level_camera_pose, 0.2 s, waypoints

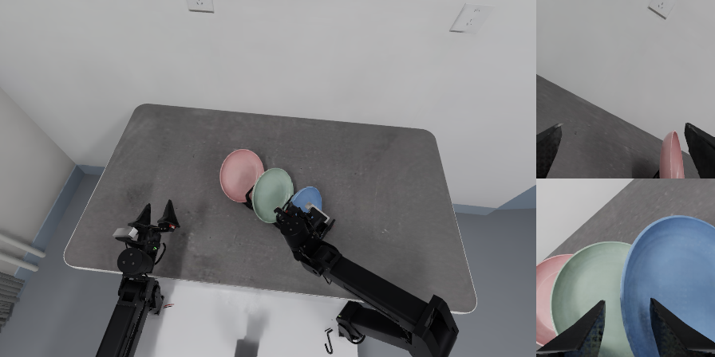R 101 787 378, -4 44 90, 75 60 -27, 32. L -307 771 372, 8 -13 99, 85 -51 -13, 88. Camera 978, 2 85 52, 100 -2 0
R525697345496544590575560473032 L423693343508487599585449487088

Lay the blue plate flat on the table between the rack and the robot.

R525697347494544590575561475027
